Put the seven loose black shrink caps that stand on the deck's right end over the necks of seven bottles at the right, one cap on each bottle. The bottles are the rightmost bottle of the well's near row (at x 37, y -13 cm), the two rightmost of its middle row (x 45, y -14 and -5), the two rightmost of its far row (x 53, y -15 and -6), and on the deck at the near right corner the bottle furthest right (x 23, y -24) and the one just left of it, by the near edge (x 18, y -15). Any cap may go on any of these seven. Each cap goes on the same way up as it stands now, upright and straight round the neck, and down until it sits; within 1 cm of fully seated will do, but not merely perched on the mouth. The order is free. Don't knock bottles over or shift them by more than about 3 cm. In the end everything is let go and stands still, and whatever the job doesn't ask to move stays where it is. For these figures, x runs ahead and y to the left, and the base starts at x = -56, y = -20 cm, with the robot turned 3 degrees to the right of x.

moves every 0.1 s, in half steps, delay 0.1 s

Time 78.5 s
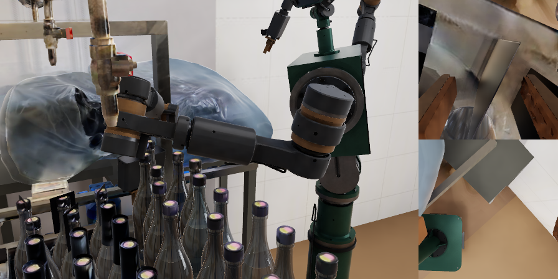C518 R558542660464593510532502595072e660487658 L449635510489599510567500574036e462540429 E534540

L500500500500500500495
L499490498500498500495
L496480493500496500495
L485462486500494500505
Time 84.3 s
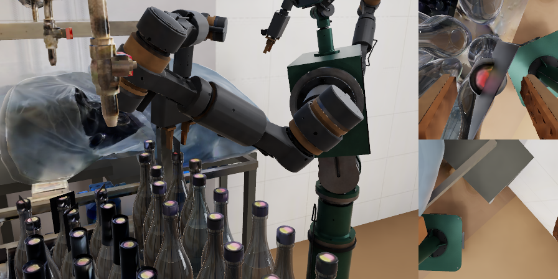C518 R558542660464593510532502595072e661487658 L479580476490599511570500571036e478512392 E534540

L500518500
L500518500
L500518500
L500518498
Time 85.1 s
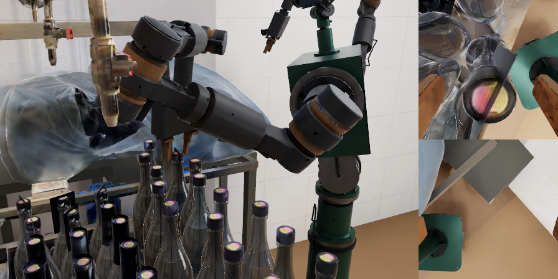C518 R558542660464593510532502595072e661487658 L479586476489599511570500571051e477515392 E534540

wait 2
L488494514503502503500
L479490526505504505500
L465480535506504508500
L453470542510504509500
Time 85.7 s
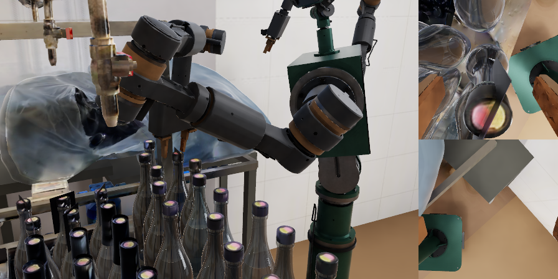C518 R558542660464593510532502595072e660487658 L475584480487598514571500570051e476515394 E534540

L442462541508502508500
L435458540506498508500
L445474538505500505500
L456490535503504503500
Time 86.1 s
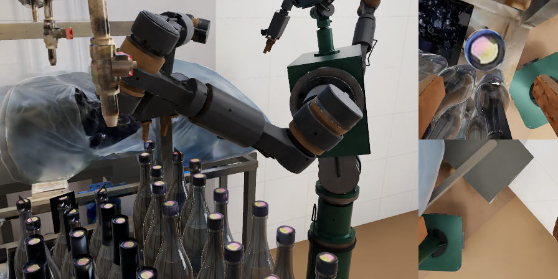C518 R558542660464593510532502595072e660487658 L463577489481596520572500569051e475513398 E534540

L464510538502508500500
L467524543500510500500
L474546549497514497500
L477562552495520495500
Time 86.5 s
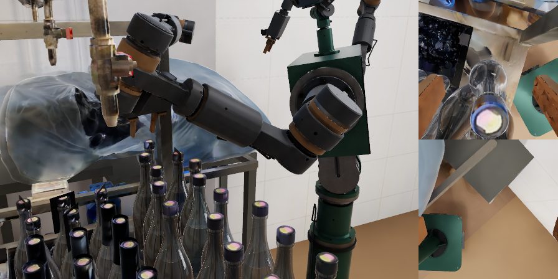C518 R558542660464593510532502595072e660487658 L454579498482596522577500564051e472515405 E534540

L486580542489522493500
L494590533487524493500
L503600521484524490500
L508608510480522489500
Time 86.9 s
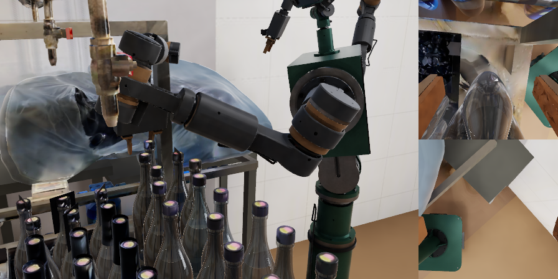C518 R558542660464593510532502595072e660487658 L451599507491598516588500548051e467523419 E534540

L510598502483514492500
L511586497487504493500
L509562496491500494500
L507540496495498497500
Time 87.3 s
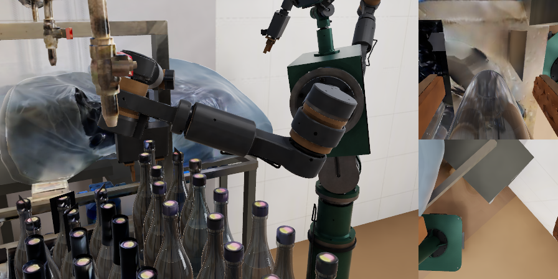C518 R558542660464593510532502595072e660487658 L453616507497600507590500543051e464530427 E534540

L503520497
L500504500
L500500500
hold
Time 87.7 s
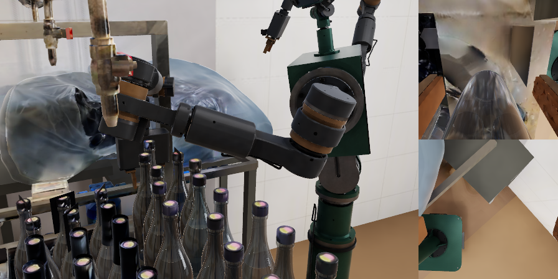C518 R558542660464593510532502595072e660487658 L453620507498600505590500543051e463532429 E534540

hold
L516508510
L533518518
L533530516
L528538513
L518546509
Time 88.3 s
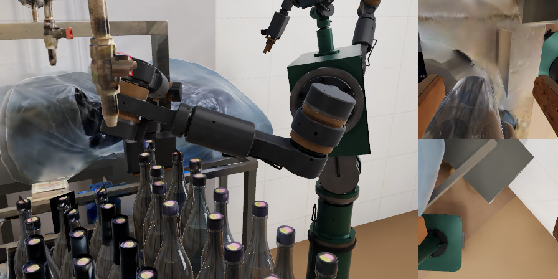C518 R558542660464593510532502595072e660487658 L458624510497600505590500544051e463533432 E534540

L511550507
L507544504
L506536501
L504522499500500500495
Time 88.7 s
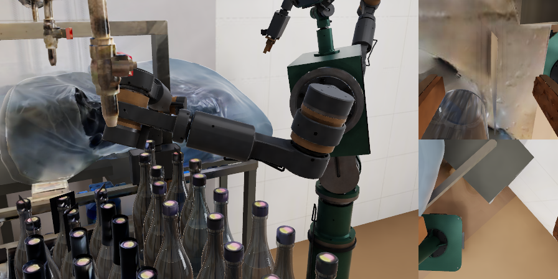C518 R558542660464593510532502595072e660487658 L460635512497600505590500544051e462538434 E534540

L502510500500500500495
L500504500500500500489
L500502500500500500489
L500500500500500500489
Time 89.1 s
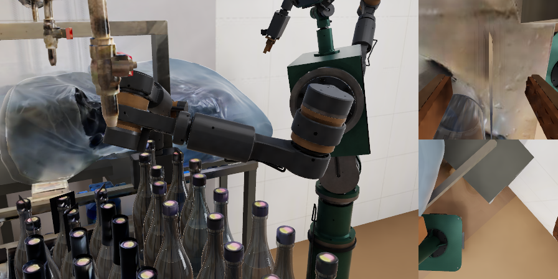C518 R558542660464593510532502595072e660487658 L461636511497600505590500543040e462539435 E534540

L500500500500500500489
L500500498500500500495
L499486498500500500495
L497474497500502500495
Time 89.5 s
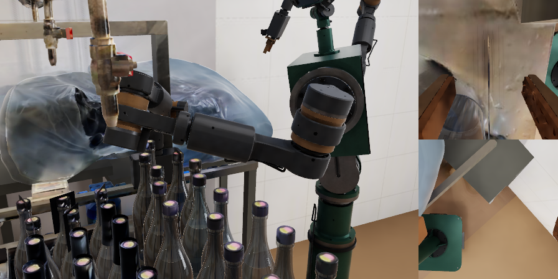C518 R558542660464593510532502595072e660487658 L461636511498600505590500544038e462538435 E534540

L493452496500508500505
L484430496500512500500
L482412498500514500500
L483400496502514500500
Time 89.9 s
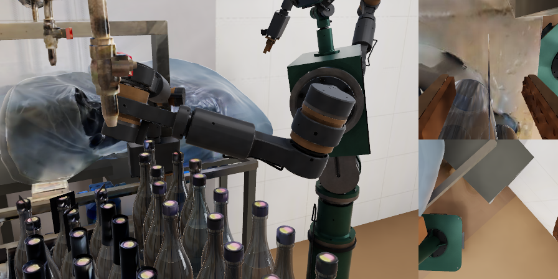C518 R558542660464593510532502595072e660487658 L460625510499600504593500536038e463533433 E534540

L486394497501510502500
L488396497500506502500
L497390495502500500500
L503386495502496500500
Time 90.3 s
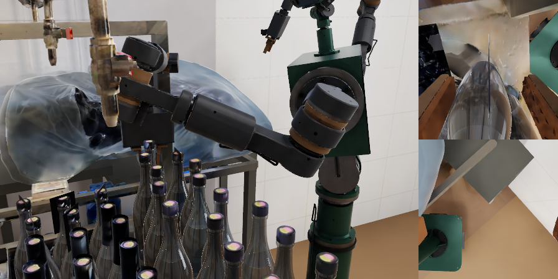C518 R558542660464593510532502595072e660487658 L457602509499600504595500531038e466522430 E534540

L508384494501492502500
L512384493501490502500
L511392488500490500500
L508400485500490500500
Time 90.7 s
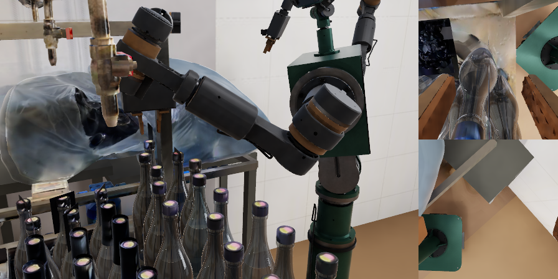C518 R558542660464593510532502595072e660487658 L459578506499600505593499537038e471511427 E534540

L507426481501492502500
L508448477501494502500
L508468469500494500500
L507480465
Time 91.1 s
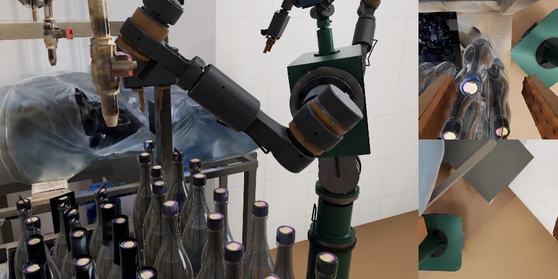C518 R558542660464593510532502595072e660487658 L461563502498600505591500542038e476503424 E534540

L506494467500496500500
L506502468
L504502483
hold
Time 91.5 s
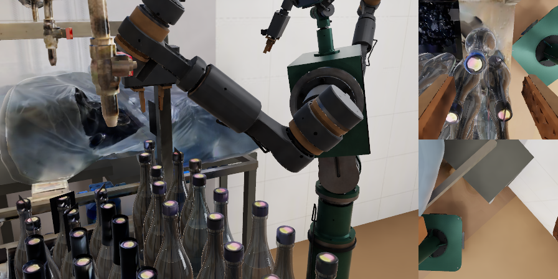C518 R558542660464593510532502595072e661487658 L462562495498600505589500545038e476503418 E534540

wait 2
L495502495
L492504490
L495506488
L494506490
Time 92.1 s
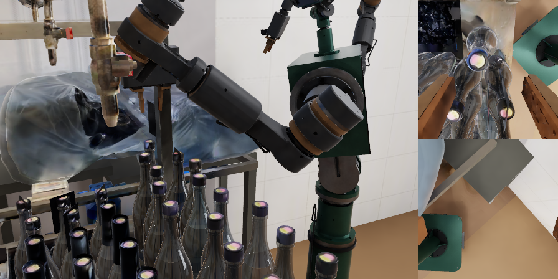C518 R558542660464593510532502595072e660487658 L462562494498600505590500545038e476503416 E534540

L492508490
L494510490501500502500
L496512493
L497514495
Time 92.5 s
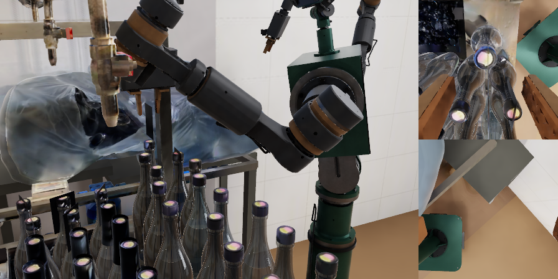C518 R558542660464593510532502595072e660487658 L460564492497600506590501544038e476505414 E534540

L499510498
L500508498
L500506500
L500506500
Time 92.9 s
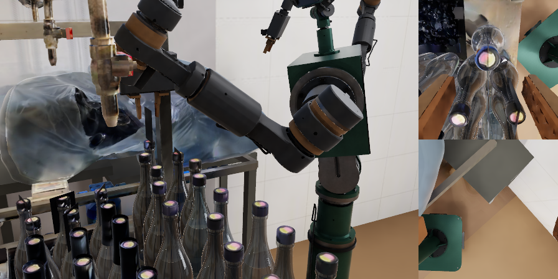C518 R558542660464593510532502595072e660487658 L460565491497600506590501544038e475506413 E534540

L500508500
L500508500
L500508500
L498510500
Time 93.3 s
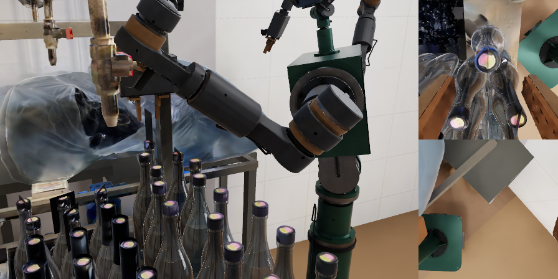C518 R558542660464593510532502595072e660487658 L460567492497600506590501544038e475506413 E534540

L500516498
L500518498
L500518500
L500520500
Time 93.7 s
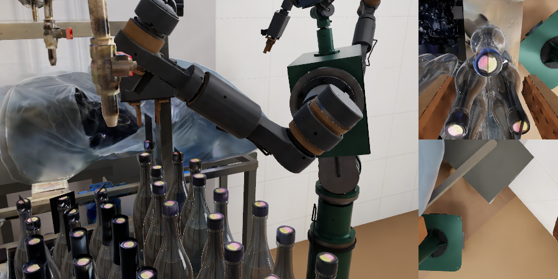C518 R558542660464593510532502595072e660487658 L460570491497600506590501544038e474507412 E534540

L500520500
L500518500
L500518500
L500520498
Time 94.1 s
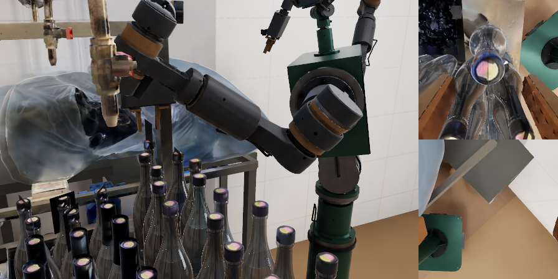C518 R558542660464593510532502595072e660487658 L460574492496600506590501544038e474509412 E534540

L500512498
L500512500
L500516500
L500518500
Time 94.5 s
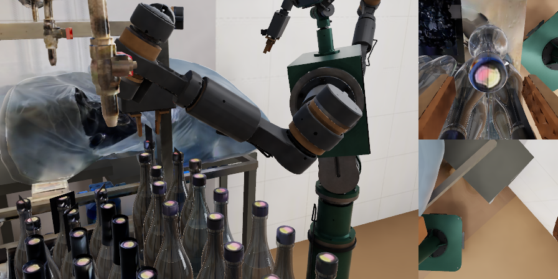C518 R558542660464593510532502595072e660487658 L460577491496600506590501544038e473510412 E534540

L500520500
L500520500
L500518498
L500518498
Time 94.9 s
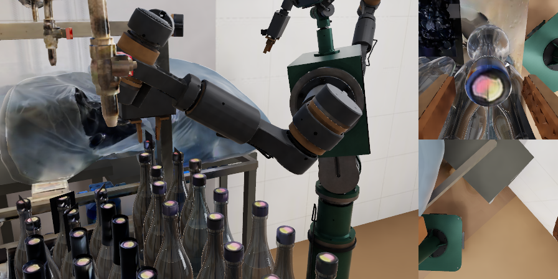C518 R558542660464593510532502595072e660487658 L460581492496600506590501544038e472512411 E534540

L500518500
L502512500498500500514
L500508500500500500513
L500504500500500500507
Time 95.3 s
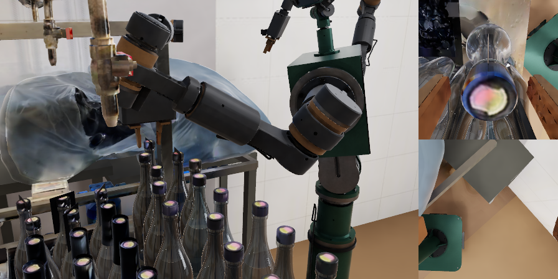C518 R558542660464593510532502595072e660487658 L460584492496600506590501544051e471513411 E534540

hold
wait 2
L506494483497500497500
L515488465491500496500
L514482466493502496500
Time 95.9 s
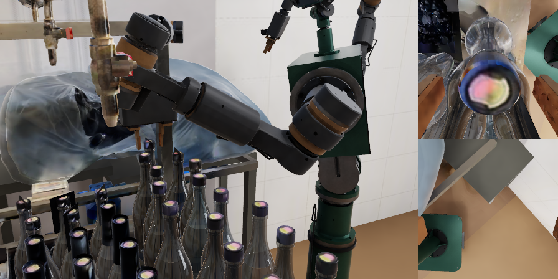C518 R558542660464593510532502595072e660487658 L461585489498600502589500545051e471513411 E534540

L511478474495502497500
L505470487496500499519
L500464498498502500519
L491454520504502501510
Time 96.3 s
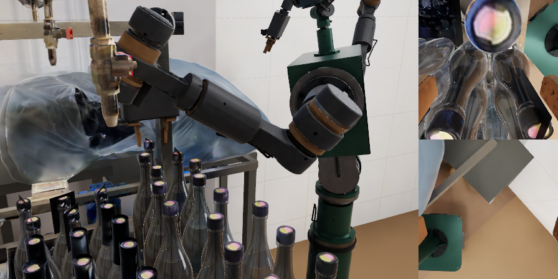C518 R558542660464593510532502595072e660487658 L463579483501600498590500544065e473511409 E534540

L484442539509500504500
L486450534509498506500
L489462526507496504500
L495482513
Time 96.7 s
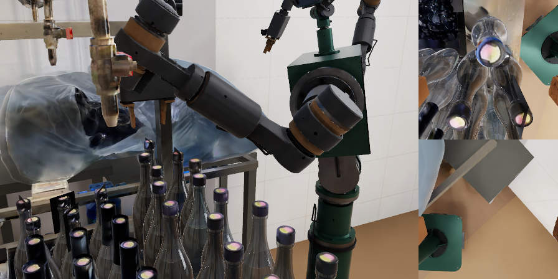C518 R558542660464593510532502595072e660487658 L460569490498600504590500544070e475507412 E534540

L499496504
hold
hold
hold
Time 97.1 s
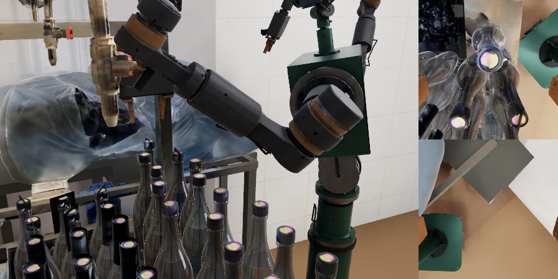C518 R558542660464593510532502595072e660487658 L460567491497600505589500545070e475506413 E534540

hold
hold
hold
hold
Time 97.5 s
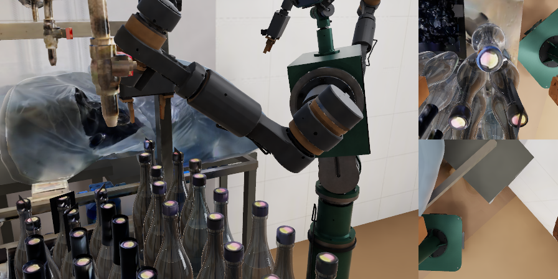C518 R558542660464593510532502595072e660487658 L460567491497600505589500545070e475506413 E534540

hold
hold
hold
hold
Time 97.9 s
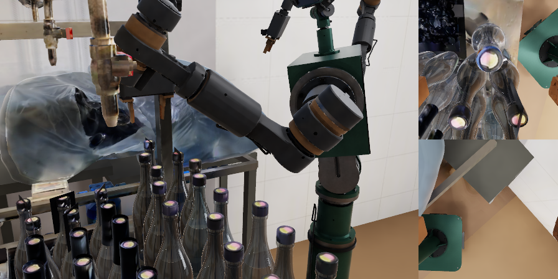C518 R558542660464593510532502595072e660487658 L460567491497600505589500545070e475506413 E534540

hold
hold
hold
hold
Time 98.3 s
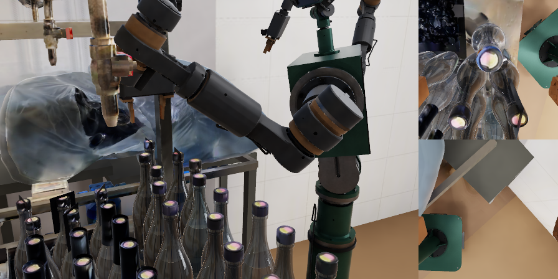C518 R558542660464593510532502595072e660487658 L460567491497600505589500545070e475506413 E534540

done
